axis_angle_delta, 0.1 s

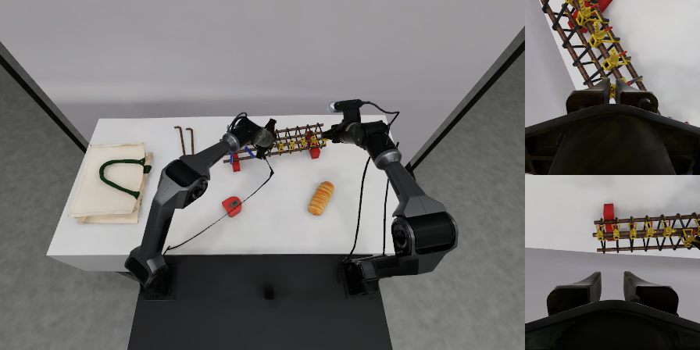R 395 -246 323, 63 7 -78, -12 99 0, 24. L 463 -46 186, 45 -35 -82, -74 36 -57, 6. Camera -161 3 1003, 51 -1 -86, -1 -100 1

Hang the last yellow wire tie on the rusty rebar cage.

right gripper: 2.5
left position: 0.1 0.0 -0.6; rotation: -0.44 -0.41 0.80 2.1; gripper: 0.0
